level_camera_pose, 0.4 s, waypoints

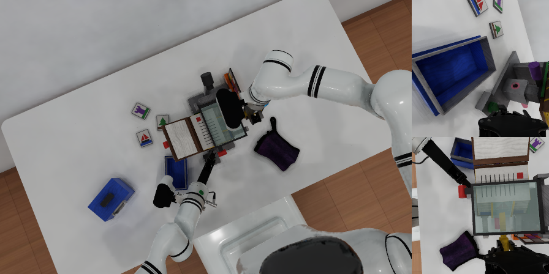R 127 960 182, -3 100 -6, -39 5 92, 19. L 24 1040 55, 27 71 65, 28 -70 66, 0. Camera 1087, 1 99 12, 100 -1 0
R532740296497600494461505592019 L506760264527571565528430566000

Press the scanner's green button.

R531740295497600494461505592000
